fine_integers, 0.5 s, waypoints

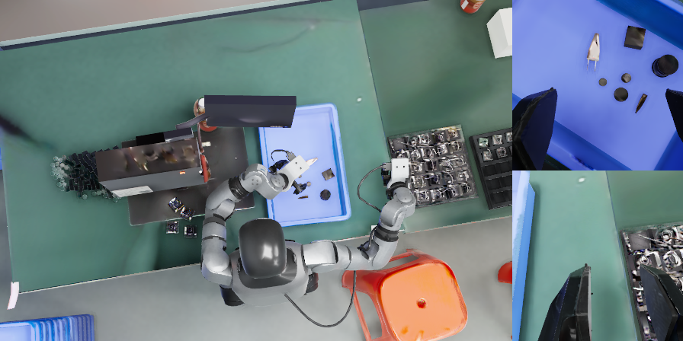R 240 -408 149, 76 -6 -65, -8 -100 0, 35. L 256 -124 139, 29 -51 -81, -87 -50 0, 79. Camera -73 42 2013, 19 -3 -98, -14 -99 0
24037,-40834,14915,28172,-1185,13086,3495,25624,-12412,13909,23581,-13592,7665,7878

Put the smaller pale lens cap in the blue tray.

done
